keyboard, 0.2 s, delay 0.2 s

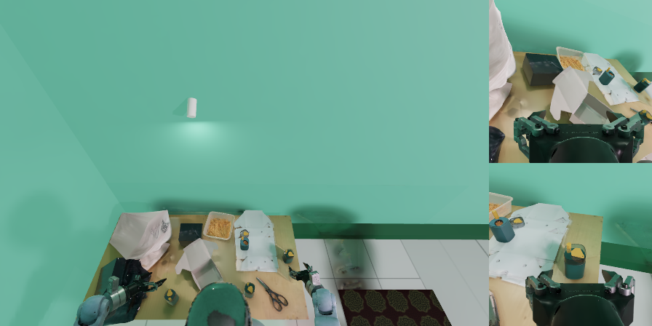R 323 1302 469, -17 64 75, 97 0 23, 87. L -392 1181 368, 52 60 60, 85 -36 -38, 104. Camera 1427, 2 72 70, 100 -2 0

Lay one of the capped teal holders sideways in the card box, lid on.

R> a2 f2 w2 x1 L> d2 f3 s1
